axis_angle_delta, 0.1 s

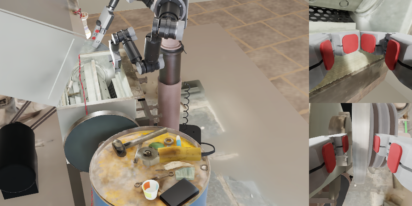R 543 -229 81, 47 16 -87, 34 -94 1, 62. L 360 -32 28, 15 -58 -80, 32 -74 59, 0. Base. Head 24 60. Camera -94 2080 1378, 7 -79 -61, -100 -9 0

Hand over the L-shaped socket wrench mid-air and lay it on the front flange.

right position: 0.3 0.1 0.1; rotation: -0.14 0.99 -0.07 0.4; gripper: 6.1
left position: 0.0 0.0 0.0; rotation: -0.26 -0.21 0.94 0.1
base: 0.0 0.0 0.0
